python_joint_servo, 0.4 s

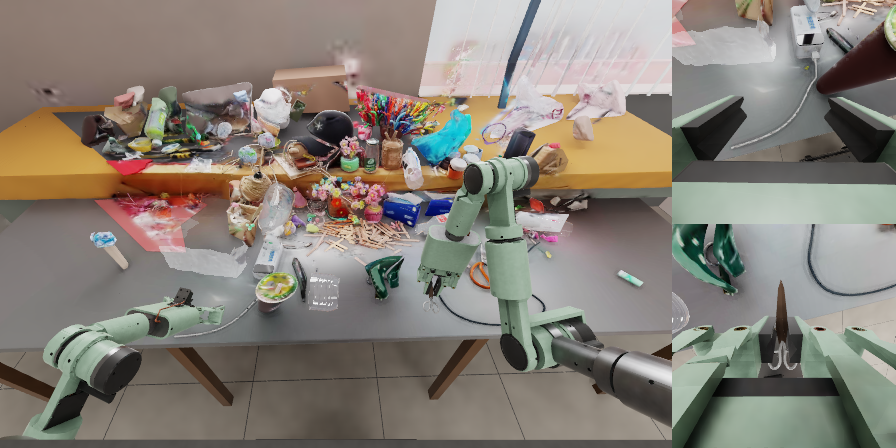R joints 135 -97 -81 -95 -1 137 26, 506 -236 168, 0 0 -100, -23 -97 0, 12. L joints 95 106 -74 -127 16 81 -9, 484 328 124, 63 -14 -77, -23 -97 -1, 75. Torso joints 644. Base. Head 0 45. Camera 106 1 787, 71 0 -70, 0 -100 0
right.servo_j([2.363, -1.692, -1.418, -1.653, -0.010, 2.395, 0.446])
right.gripper.move(0.012)
left.servo_j([1.658, 1.850, -1.287, -2.212, 0.278, 1.421, -0.163])
left.gripper.move(0.075)
torso.move(0.644)
base.move(0.000, 0.000, 0.000)
head.move(0.000, 0.784)

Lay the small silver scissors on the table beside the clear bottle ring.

right.servo_j([2.375, -1.685, -1.446, -1.654, 0.024, 2.405, 0.491])
right.gripper.move(0.004)
head.move(0.000, 0.783)
